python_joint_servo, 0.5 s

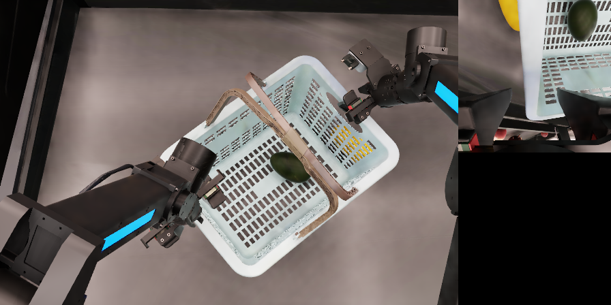R joints -11 148 103 -29 -26 -40, 522 -274 213, 31 38 -87, -57 81 14, 59. L joints -32 122 62 -23 2 -67, 303 53 217, 6 -11 -99, -59 80 -12, 59. Camera 147 -4 1019, 32 -2 -95, -6 -100 0
right.servo_j([-0.194, 2.589, 1.793, -0.498, -0.459, -0.704])
right.gripper.move(0.059)
left.servo_j([-0.552, 2.130, 1.082, -0.398, 0.036, -1.175])
left.gripper.move(0.059)

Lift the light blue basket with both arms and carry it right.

right.servo_j([-0.237, 2.454, 1.775, -0.641, -0.470, -0.759])
right.gripper.move(0.061)
left.servo_j([-0.549, 1.958, 1.112, -0.605, 0.037, -1.168])
left.gripper.move(0.060)
